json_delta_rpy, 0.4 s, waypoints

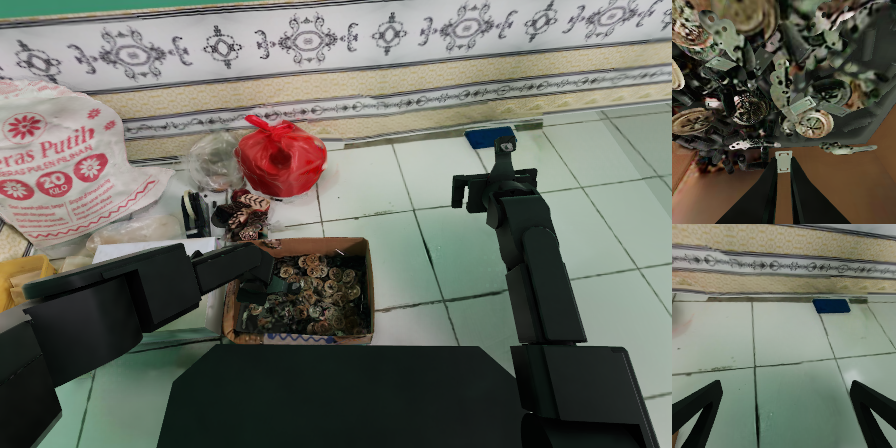R 611 -277 352, 85 -10 -52, -1 -99 17, 99. L 454 232 81, 2 27 -96, -99 10 1, 10. Base. Camera 218 25 835, 50 0 -86, 1 -100 1

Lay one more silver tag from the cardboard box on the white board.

{"right": {"position": {"x": -0.1, "y": 0.2, "z": -0.5}, "rotation": {"roll": 0.1, "pitch": -0.2, "yaw": 0.0}}, "left": {"position": {"x": -1.5, "y": 20.5, "z": 59.7}, "grip": 0.08}}
